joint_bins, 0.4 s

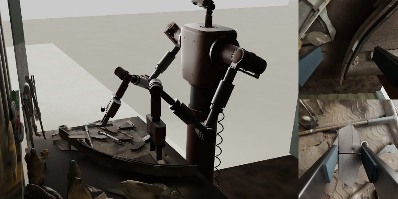R joints 138 -102 -119 -70 -6 95 41, 569 -103 87, 48 -10 -87, -20 -98 0, 35. L joints -115 -86 104 -109 -14 133 -19, 453 400 132, -1 -1 -100, -3 -100 1, 78. Camera 956 1670 880, -33 -88 -34, -94 35 0

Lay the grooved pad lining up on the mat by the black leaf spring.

137 138 114 131 187 103 56 67 128 128 128 128 128 128 128 255
